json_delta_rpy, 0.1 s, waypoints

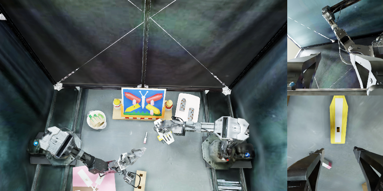R 77 -111 61, 1 1 -100, -85 -52 -1, 53. L -50 -2 269, 31 -88 37, 43 -22 -87, 53. Camera -217 18 1244, 43 -2 -90, 2 -100 3

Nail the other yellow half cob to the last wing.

{"right": {"position": {"x": -0.2, "y": -4.6, "z": -6.6}, "rotation": {"roll": -0.8, "pitch": 0.2, "yaw": -1.0}, "grip": 0.77}, "left": {"position": {"x": 0.0, "y": 0.1, "z": 0.0}, "rotation": {"roll": 0.1, "pitch": -0.8, "yaw": 0.1}, "grip": 0.78}}
